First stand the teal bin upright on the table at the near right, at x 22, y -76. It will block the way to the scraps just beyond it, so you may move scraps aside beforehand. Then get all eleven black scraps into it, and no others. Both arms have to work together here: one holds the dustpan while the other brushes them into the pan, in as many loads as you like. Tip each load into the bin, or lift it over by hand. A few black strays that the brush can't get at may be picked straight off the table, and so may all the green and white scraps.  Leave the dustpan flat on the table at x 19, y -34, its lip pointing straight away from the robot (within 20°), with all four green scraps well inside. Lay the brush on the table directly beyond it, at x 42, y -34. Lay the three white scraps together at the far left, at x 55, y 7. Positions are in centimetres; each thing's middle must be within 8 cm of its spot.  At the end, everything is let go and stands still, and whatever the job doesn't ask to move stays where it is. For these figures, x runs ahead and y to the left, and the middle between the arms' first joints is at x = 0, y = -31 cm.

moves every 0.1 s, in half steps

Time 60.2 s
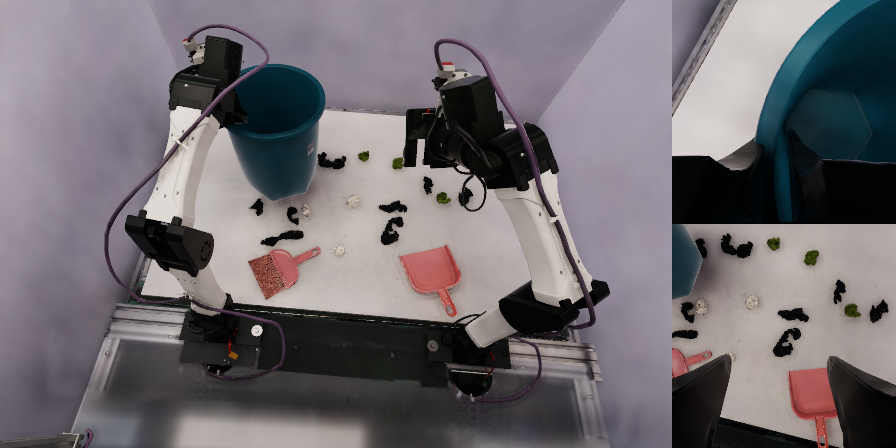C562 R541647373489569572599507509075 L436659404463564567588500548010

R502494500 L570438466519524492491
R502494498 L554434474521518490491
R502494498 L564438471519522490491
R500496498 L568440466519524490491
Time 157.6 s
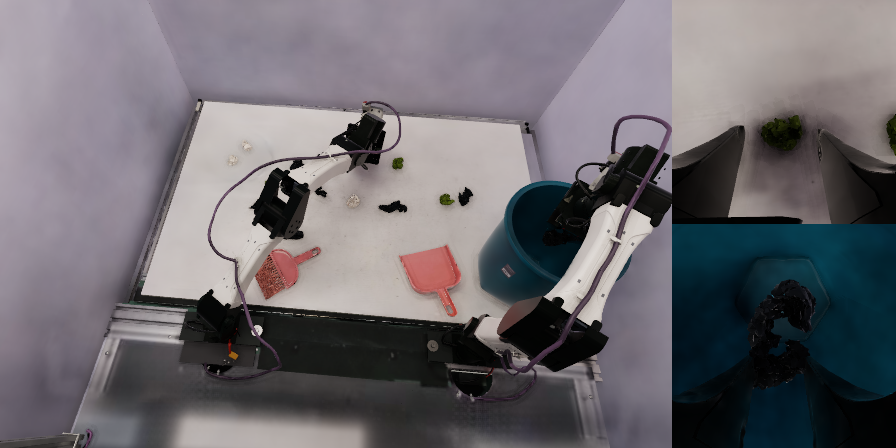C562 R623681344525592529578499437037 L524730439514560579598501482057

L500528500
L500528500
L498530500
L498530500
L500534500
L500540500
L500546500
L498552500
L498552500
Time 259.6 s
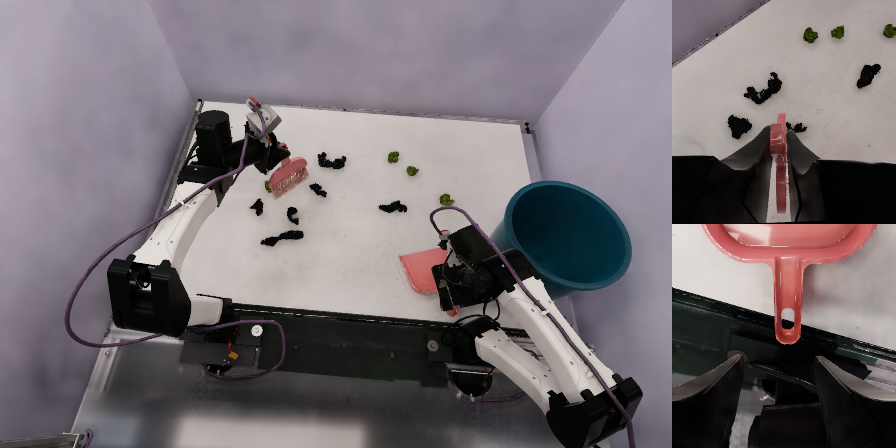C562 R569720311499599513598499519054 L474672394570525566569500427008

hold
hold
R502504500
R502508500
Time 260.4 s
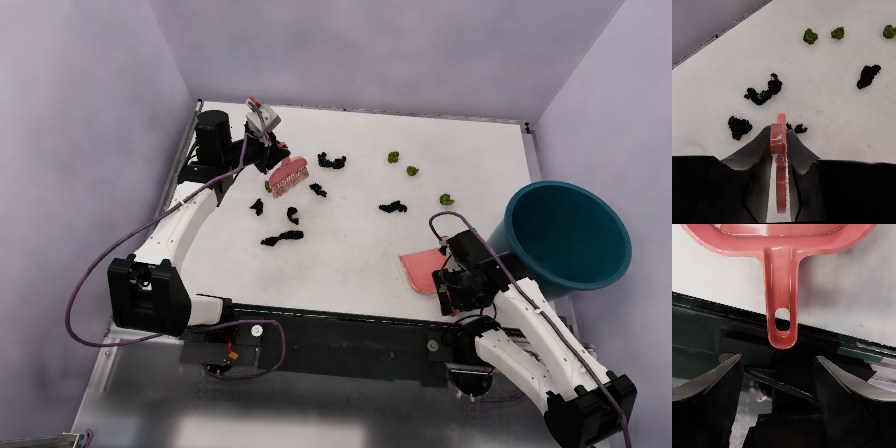C562 R570725309501600509599498517054 L474672394571525566569500427008

R497524518508496503500
R493520519508494505500
R491516519508494505500
R493518517508496503500
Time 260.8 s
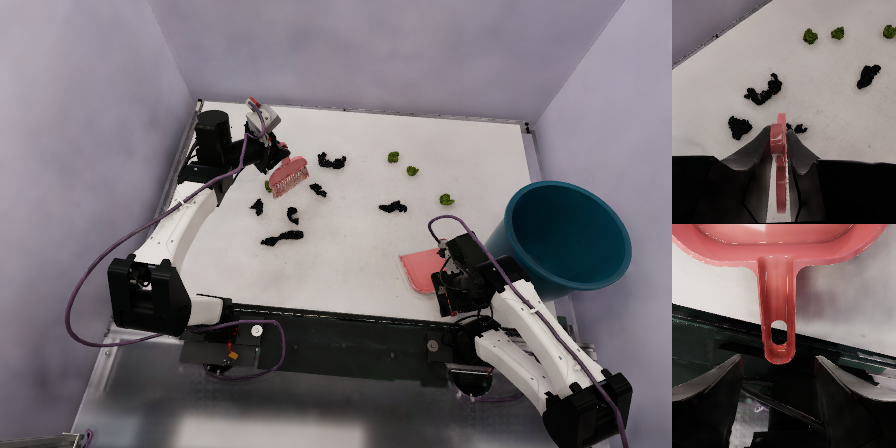C562 R571730309501600509598498517054 L474672394571525566569500427008

R493516515506496504500
R491516515506496504500
R493514517506496504500
R493512515506496504500
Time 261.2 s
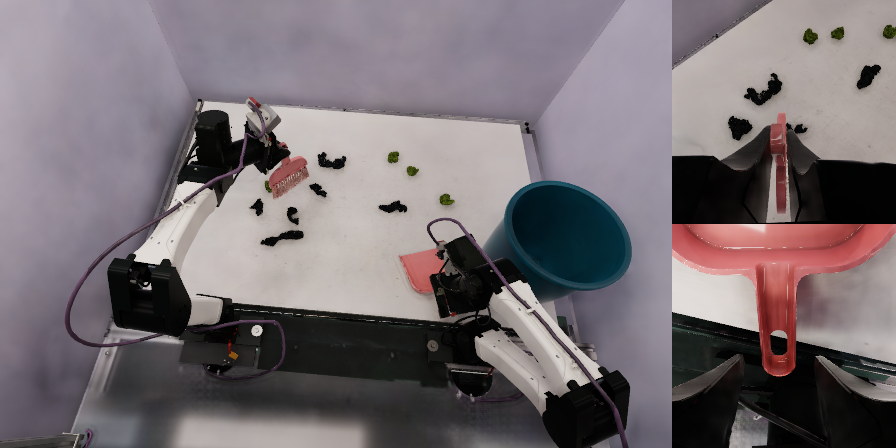C562 R571733309501600509598498517054 L474672394571525566569500427008

R493508515506498504500
R493504515506496504500
R493502513506496504500
R493500513506496504500
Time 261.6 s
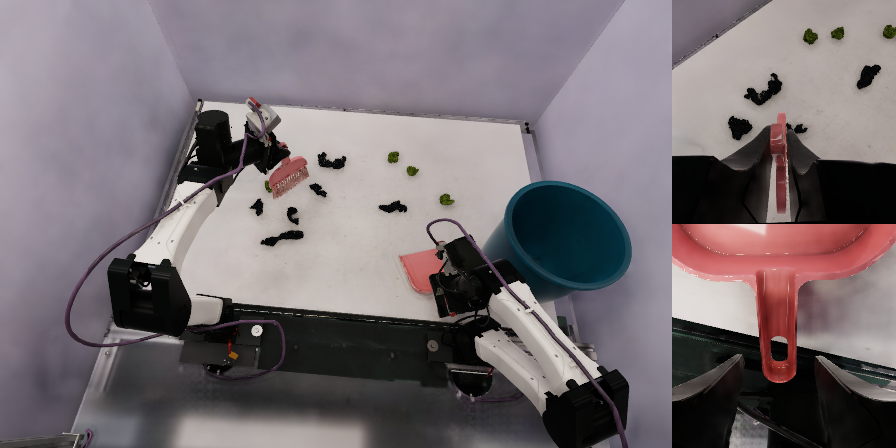C562 R571733310500599510598498517054 L474672394571525566569500427008

R493498511506496504500
R495498510504496504500
R495498510504496504500
R495498510
R495498510504496504500
R495498510504496504500
R495498510504496504500
R493498509504496504500
R493498509504496504500
R493498509504496504500
R493498509504498504495
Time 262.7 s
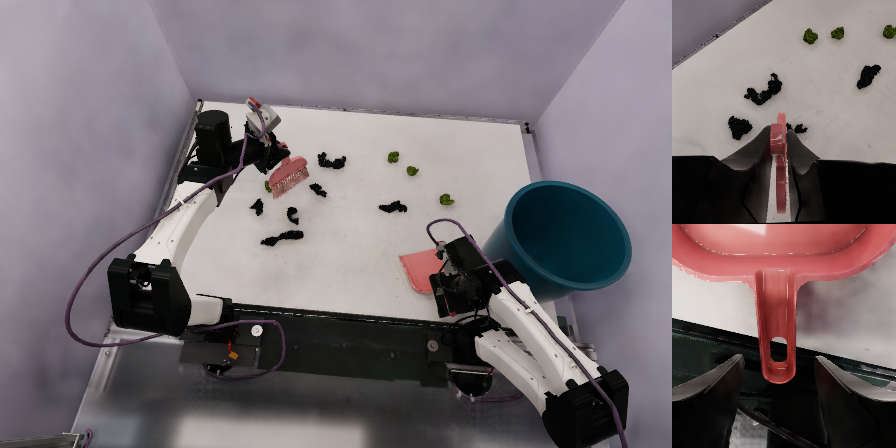C562 R571733310500599510598498517054 L474672394571525566569500427008

R495500508504498504495
R495500508504498504495
R495500508502498504495
R494498506502496502495
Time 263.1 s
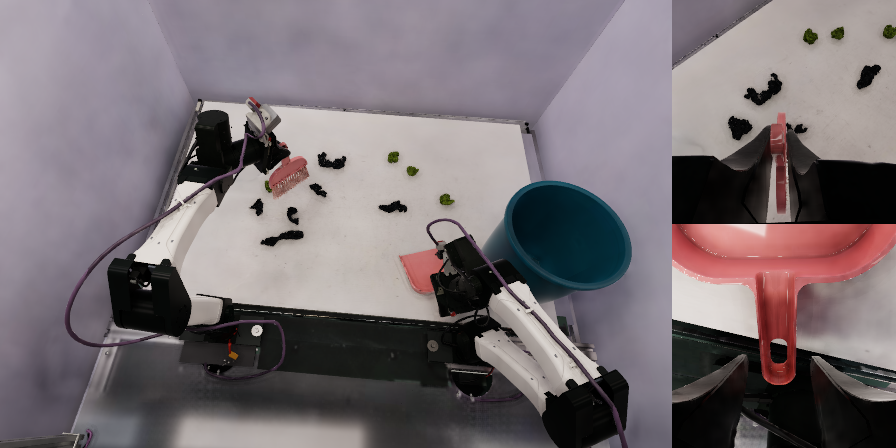C562 R571734310500599511598498517048 L474672394571525566569500427008

R494498506502496502495
R494498506504498502495
R497498508504498504495
R495498508504498504495
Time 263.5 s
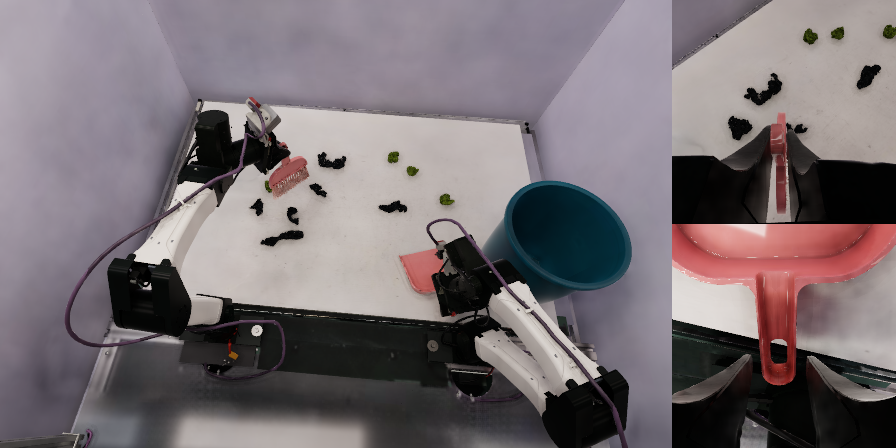C562 R571734310500599511598498517041 L474672394571525566569500427008

R494498506502498502495
R494498506502498502495
R496498506502498502495
R494498506502498504495
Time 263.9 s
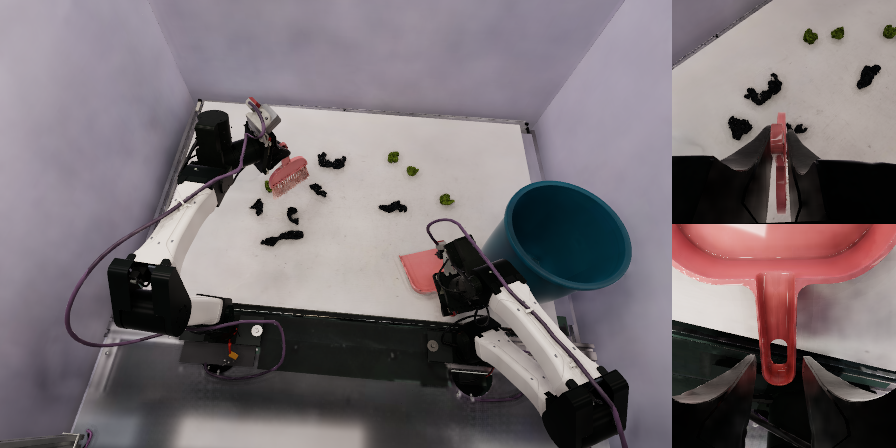C562 R571734310500599511598498518034 L474672394571525566569500427008

R494498506504498504495
R494498506502498504495
R494498506502498502495
R496498506502498502495
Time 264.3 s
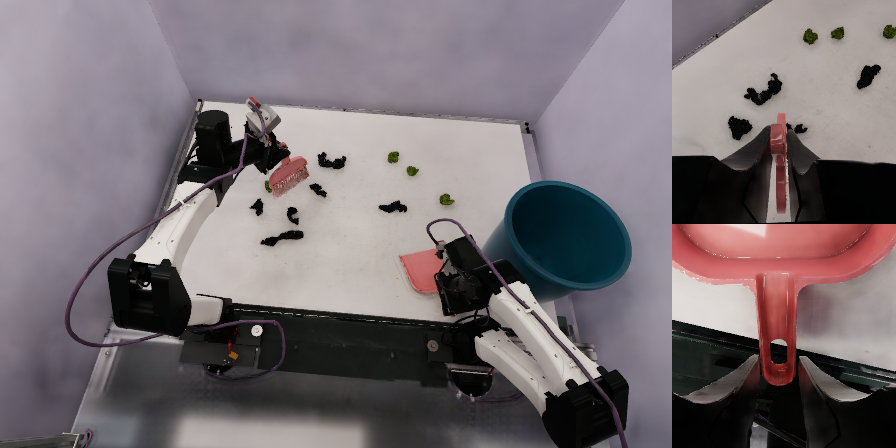C562 R571734310500599511598498518029 L474672394571525566569500427008

R494498506504498502495
R494496506504498504495
R494498506502498504495
R493498509504498504508
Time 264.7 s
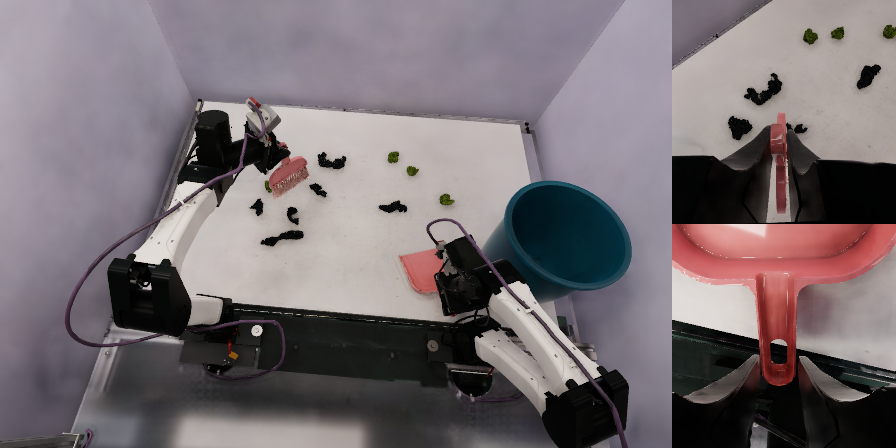C562 R571734310500599511598498518028 L474672394571525566569500427008

R491498513506498504500
R484498523512498505500
R479498534516498505500
R469496545523498508500
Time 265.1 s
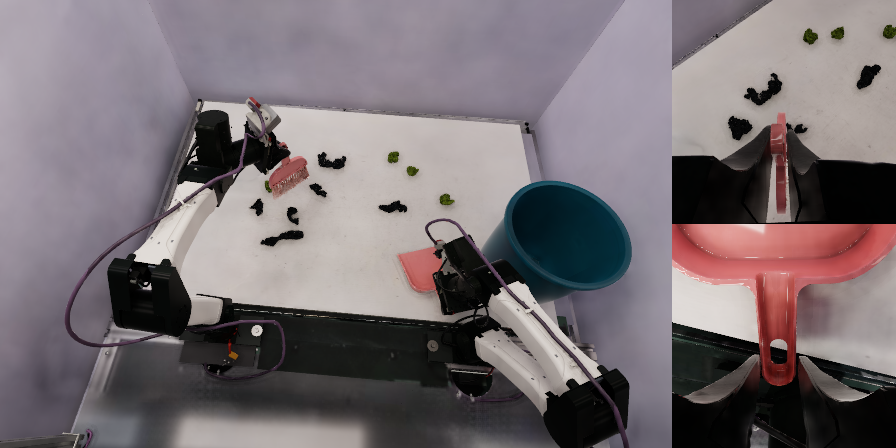C562 R569734312499599514598498519028 L474672394571525566569500427008

R464496553527500508500
R463494559529504510500
R461494561531504510500
R463494563533506509500
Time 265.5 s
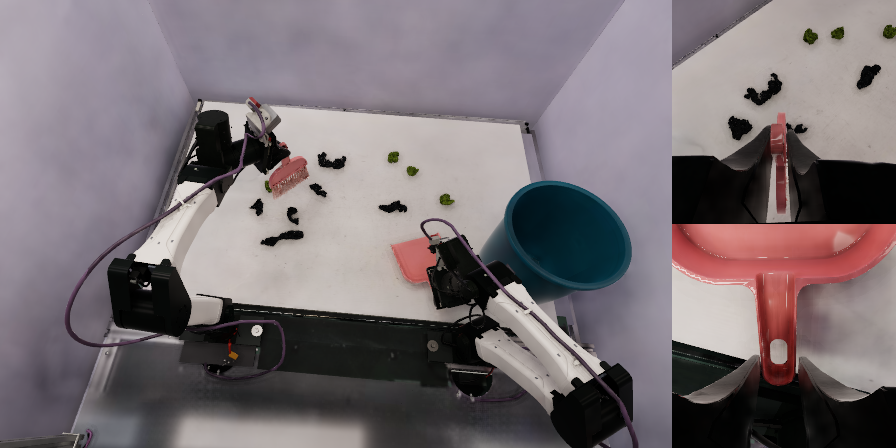C562 R565733318496597524598499521028 L474672394571525566569500427008

R463492565535506511500
R465492561537506511500
R467490561539506513500
R468488557543506513500
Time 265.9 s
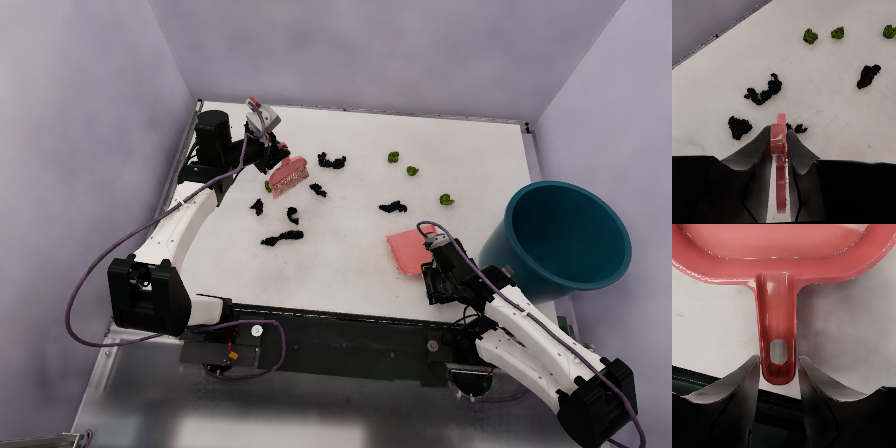C562 R561735324494593535598499521028 L474672394571525566569500427008

R470482555547506514500
R470480555547506516500
R474478552545506516500
R478478548539506515500
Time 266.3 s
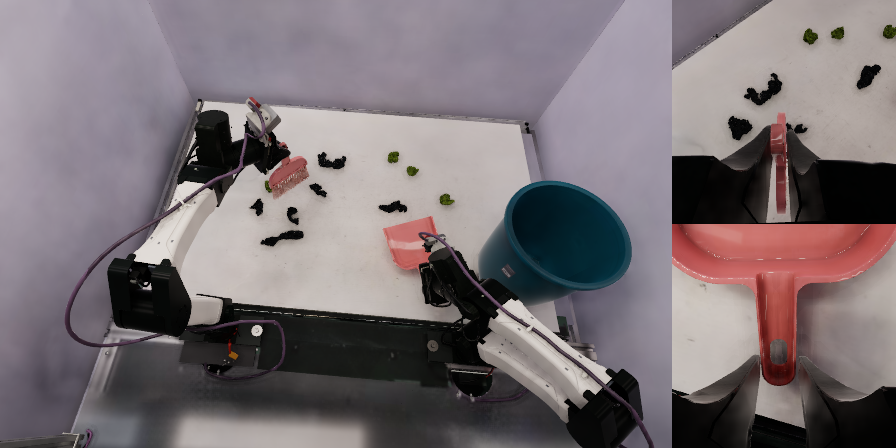C562 R559735328490586551598500521028 L474672394571525566569500427008

R478476546537506513500
R475476544537506513500
R477476540533506513500
R479476538531506514514
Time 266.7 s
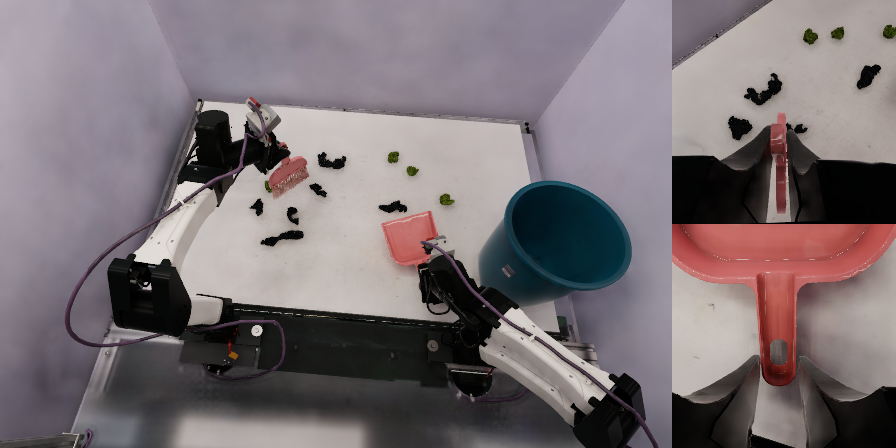C562 R557734332487578561598500521029 L474672394571525566569500427008

R481474538527506512506
R483474533523506512500
R486478525517504509495
R488480521513504509500
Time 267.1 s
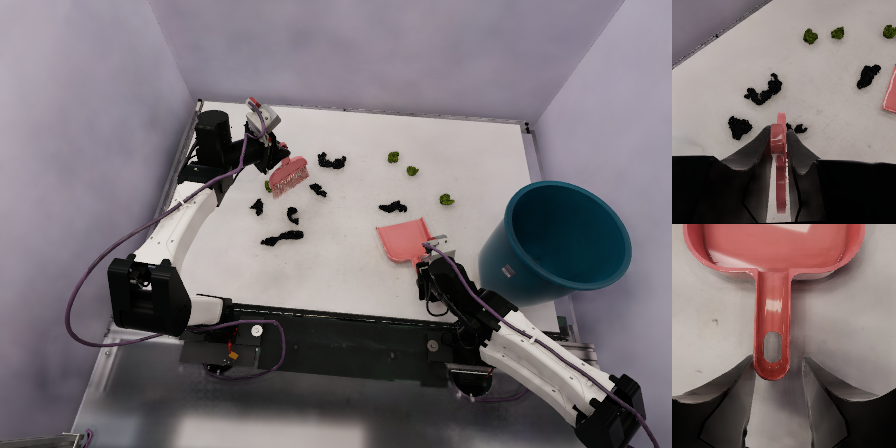C562 R556732334486574566598500520034 L474672394571525566569500427008

R489480517511504507500
R489482515511504507500
R489484515511504507500
R489484515509502507500
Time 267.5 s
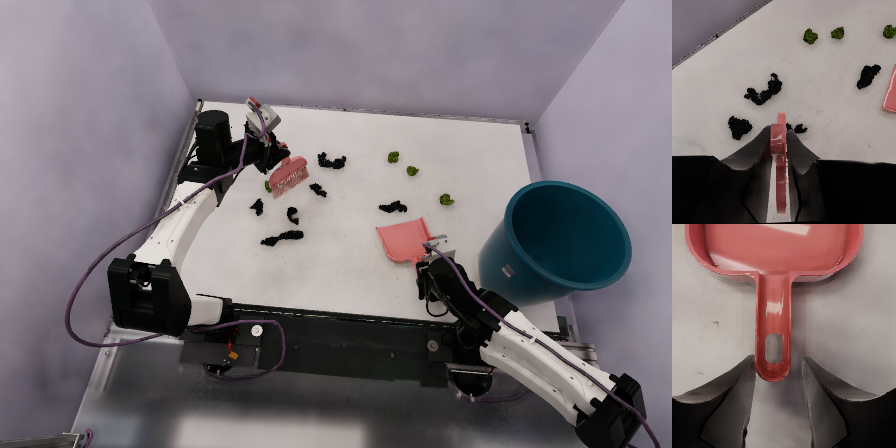C562 R556732334486573566598500520034 L474672394571525566569500427008

R489484515509502507500
R489484515509502507500
R489484513509502507500
R491484515509502507500
R491484515509502507500
R491484515509502507500
R489486513509502507500
R489486513507502507500
R489486513507502507500
R491486513507502507500
R489486513509502507500
R487484515509502507500
R485484517511502507500
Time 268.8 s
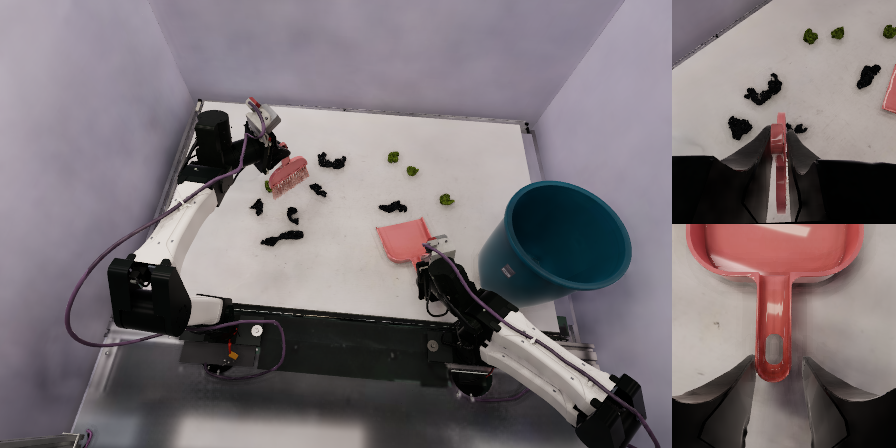C562 R556732335486573567598500520034 L474672394571525566569500427008

R486484523513504509500
R484484525515504509500
R486486521513502507500
R487484519511502507500
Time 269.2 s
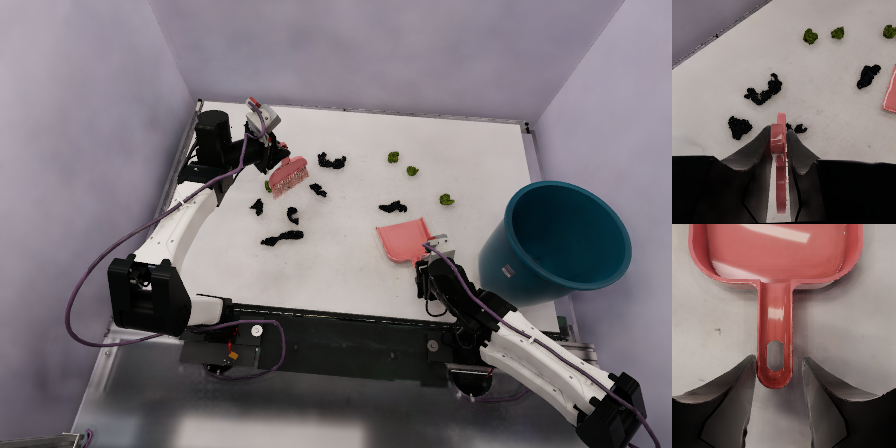C562 R555732336486571569598501519034 L474672394571525566569500427008

R489484513509502507500
R493486509504502506500
R494486504
R496486502502502504500
R496486504
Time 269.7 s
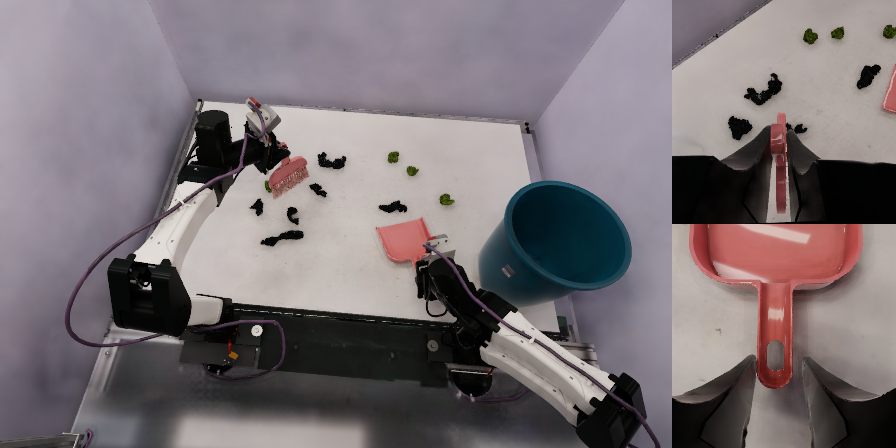C562 R555732336486571569598501519034 L474672394571525566569500427008

R494486504
R493484507502502506500
R493484509504502506500
R491482509504502506500
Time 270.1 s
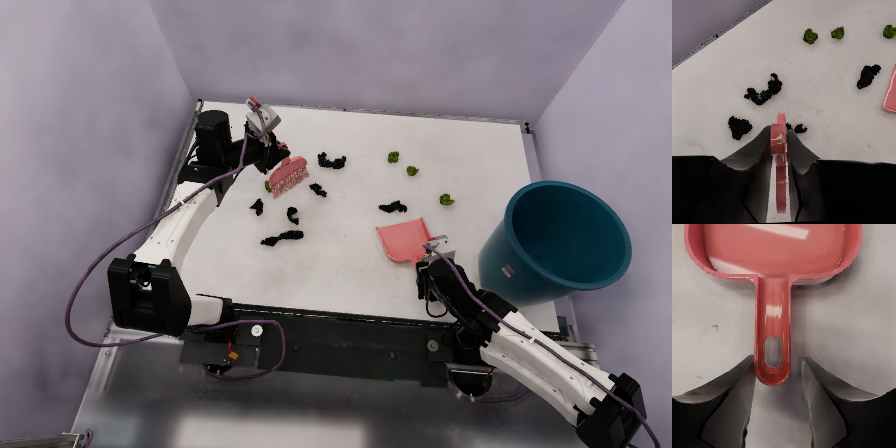C562 R556732335486572568598500519034 L474672394571525566569500427008

R489482511505502508500
R491482511505502508500
R491482511505502508500
R489482509505500508500
R489482509505500508500
R489482509505500508500
R489482509505500508500
R489482509504500506500
R489482509504500506466
R489482509504500506466
R491482509504502506475
